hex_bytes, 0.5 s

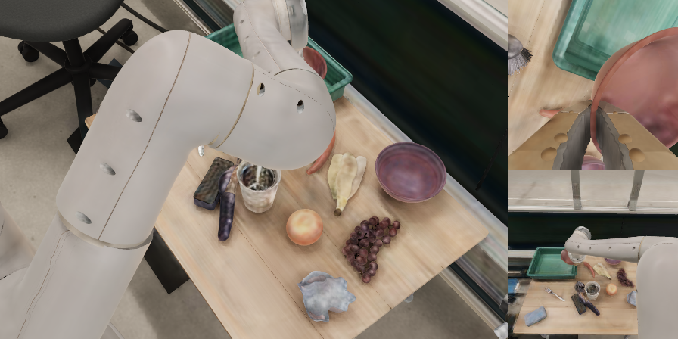R 68 874 811, 14 95 29, 43 -33 84, 9. Camera 1046, 1 82 57, 100 -1 0

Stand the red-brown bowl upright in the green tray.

97BADECE87F1789929FFF
